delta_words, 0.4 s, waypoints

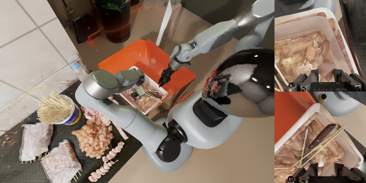R 162 832 421, -34 91 -23, 5 -23 -97, 30. L 3 947 349, 4 100 -8, -89 0 -45, 27. Camera 1003, 0 92 40, 100 0 0

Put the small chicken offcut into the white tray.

R down 1 tipaway 0 open 1 L right 13 down 50 away 15 tipaway 0 close 11
